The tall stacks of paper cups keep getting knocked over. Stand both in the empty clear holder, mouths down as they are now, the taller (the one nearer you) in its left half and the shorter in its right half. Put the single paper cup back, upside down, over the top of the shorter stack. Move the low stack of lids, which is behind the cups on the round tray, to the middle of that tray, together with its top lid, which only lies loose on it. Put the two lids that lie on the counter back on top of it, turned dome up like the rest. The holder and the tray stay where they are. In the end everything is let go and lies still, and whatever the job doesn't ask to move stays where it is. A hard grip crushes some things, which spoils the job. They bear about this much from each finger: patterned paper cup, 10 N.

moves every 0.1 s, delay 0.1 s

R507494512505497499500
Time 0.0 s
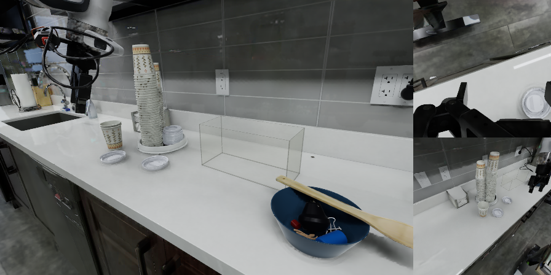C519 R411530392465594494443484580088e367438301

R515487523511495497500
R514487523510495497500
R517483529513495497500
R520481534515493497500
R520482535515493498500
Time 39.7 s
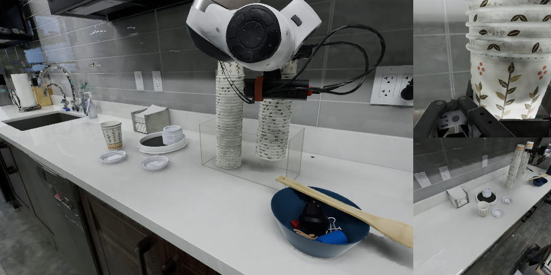C519 R556502403543507590410498544072e417458331

R491527498501498497490
R491522497501498497490
R491517498500498497490
R491514498500499497490
R491511498500499497490
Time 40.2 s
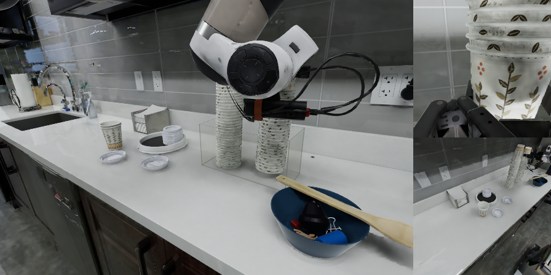C519 R556512403543507590410498543072e419461332

R490510498501499497490
R490510498501498497490
R490510497501498497490
R491510497501498498490
R491507497
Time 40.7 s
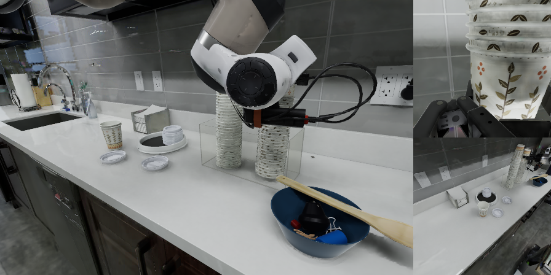C519 R556516403543507590410498544072e420462333

R491504498500498497490
R491501498500498497490
R491500498500499497490
R491499498501499497490
R491499498501499497490
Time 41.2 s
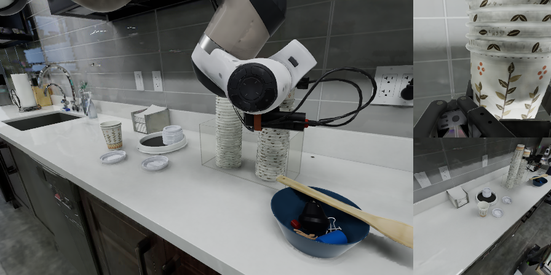C519 R556518403543507590410498543072e421462333

R491499498
R492499498
R494499497
R495499498
R496499498
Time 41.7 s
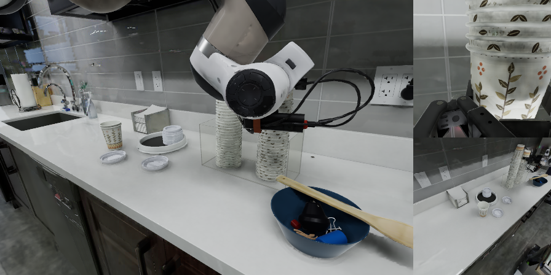C519 R554518403542505590409500542072e420462333

R497499500
hold
hold
hold
hold
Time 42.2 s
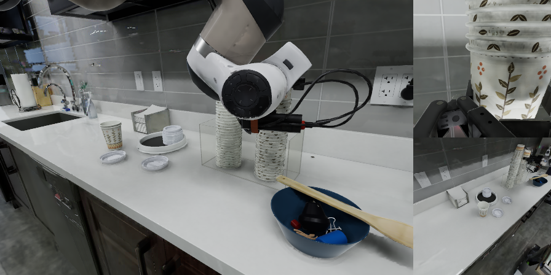C519 R553518403542505590409500543072e420461332

hold
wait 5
R502500500499500500516
R502500500499500500516
R502500500499500500516
R502502500499500501508
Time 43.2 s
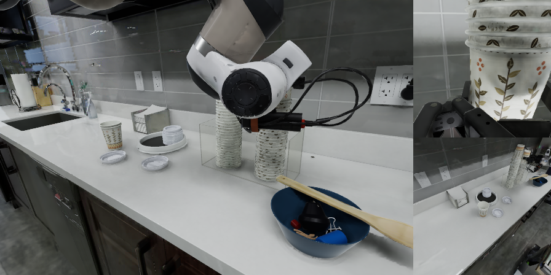C519 R553516403542504590409500542084e419461332

R502507499
R502510499
R501510500
R501509500
R501508501
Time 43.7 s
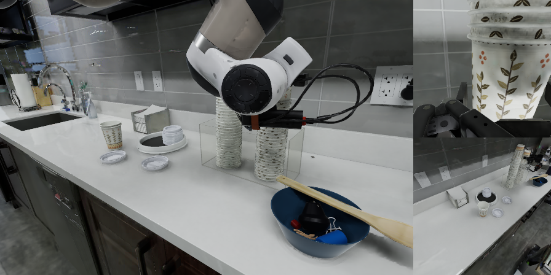C519 R553516402543505590410500543088e419461332

R501505501
R501502501
R494500487
R488498474
R485498468
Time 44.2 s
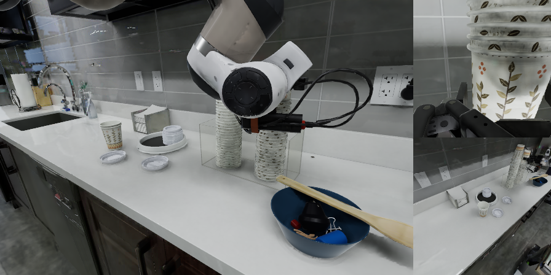C519 R553518402543507590410500543088e419461332

R473496463499498500500
R463493461498496500500
R457491462497495499500
R451491475492491500500
R446492490488488501500
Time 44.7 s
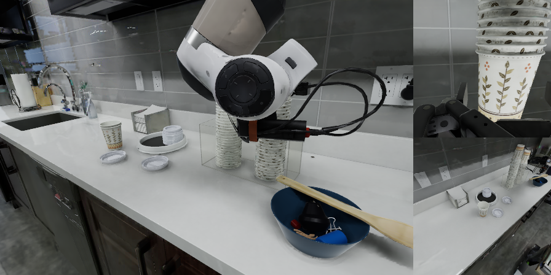C519 R548521389541514590409501541088e416457328

R443494502484485502500
R444495508482485502500
R446498510480486503500
R448500509480487503500
R448501510480487502500
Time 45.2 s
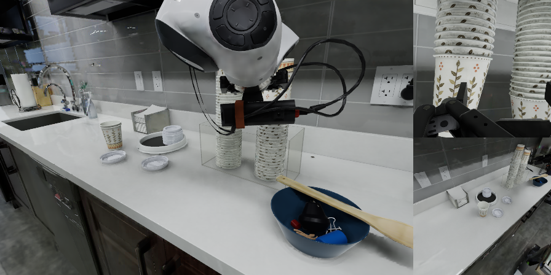C519 R532522390523538590403506522088e408450324

R447502510480487502500
R445503512480487500500
R444503514480488499500
R455501511486491499500
R454501513488492499500
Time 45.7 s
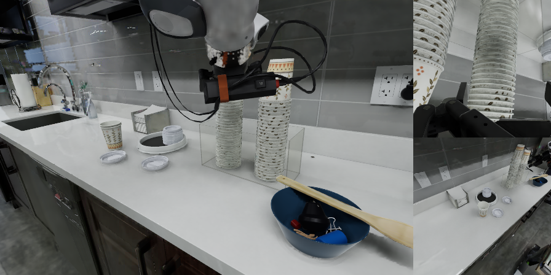C519 R517524395508563577400509503088e401446323

R452503513487491498500
R455504512488492498500
R451503516488491497500
R449504518488491497500
R450504517489491497500
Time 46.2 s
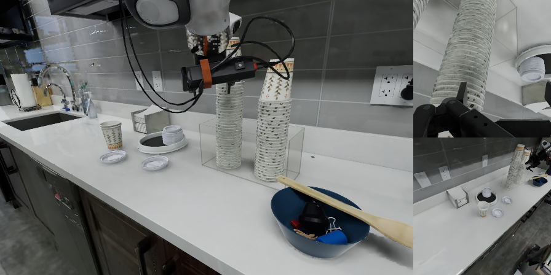C519 R505526401503577564401512490088e395444321

R448505519488491496500
R447505519488491495500
R448506518488491495500
R447506519488491495500
R447506519488491494500
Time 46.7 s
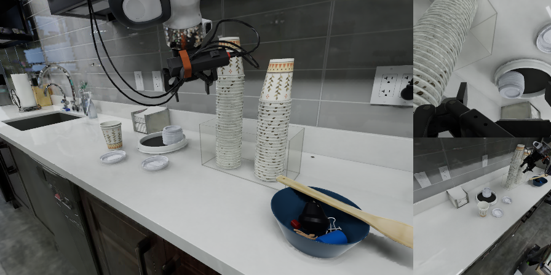C519 R491529410502587549404516476088e390442320

R447507519488491494500
R447507519489491493500
R447508519489491493500
R448509518489492493500
R460507510492494496500
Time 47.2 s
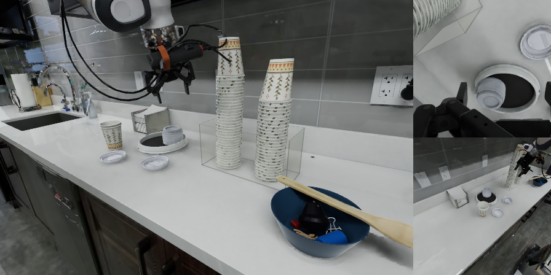C519 R475531421507594535410521462088e386441320

R461507510492494496500
R461507510491493495500
R457508514489493493500
R461508511491494495500
R460509512491494496500
